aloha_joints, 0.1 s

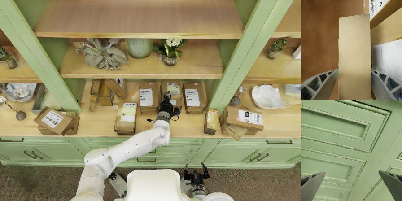R joints -131 -66 74 -90 6 -16 -24, 301 -267 -145, 90 -8 -42, 3 -97 25, 87. L joints 42 -79 -13 -79 32 52 1, 639 -98 148, 96 -22 -16, -16 0 -99, 45. Camera -3 3 1085, 54 0 -84, -1 -100 -1
[0.740, -1.380, -0.223, -1.371, 0.554, 0.909, 0.017, 0.52, -2.284, -1.158, 1.290, -1.570, 0.099, -0.282, -0.418, 1.00]

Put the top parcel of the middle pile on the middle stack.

[0.734, -1.379, -0.222, -1.370, 0.554, 0.909, 0.006, 0.06, -2.284, -1.158, 1.290, -1.570, 0.099, -0.282, -0.418, 1.00]
